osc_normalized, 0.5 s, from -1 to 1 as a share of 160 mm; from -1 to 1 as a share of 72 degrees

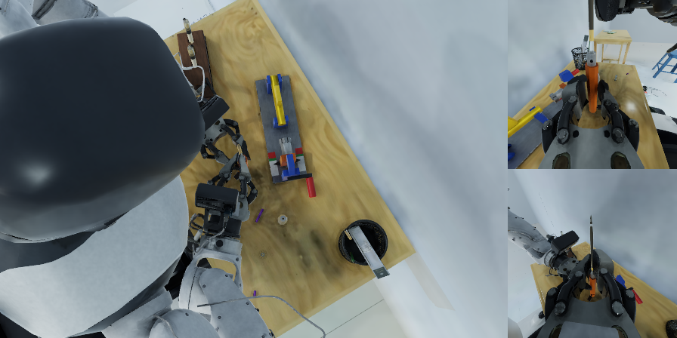R 236 -8 235, 67 75 1, 75 -67 3, 3. L 244 2 120, 26 -97 0, -97 -26 -1, 18. Camera 155 -197 1359, 8 14 -99, 86 -51 0

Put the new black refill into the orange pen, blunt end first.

[0.003, 0.000, -0.056, -0.003, 0.004, -0.002, 1.00, 0.002, -0.003, 0.006, 0.000, 0.000, 0.000, 1.00]
